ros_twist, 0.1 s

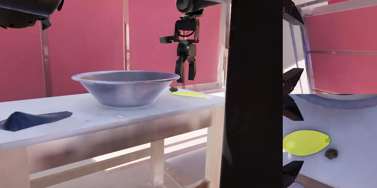R 439 -382 52, 0 -1 -100, 41 -91 0, 102. L 589 228 278, 95 -14 -27, -15 -99 0, 108. Camera -354 305 201, 85 -49 -18, -50 -87 0

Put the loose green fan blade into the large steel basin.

right_twist: {linear: {x: -0.025, y: -0.028, z: -0.022}, angular: {x: 0.03, y: 0.01, z: 0.23}}
right_gripper: {position: 0.102}
left_twist: {linear: {x: 0.000, y: 0.000, z: 0.000}, angular: {x: 0.00, y: 0.00, z: 0.00}}
left_gripper: {position: 0.108}
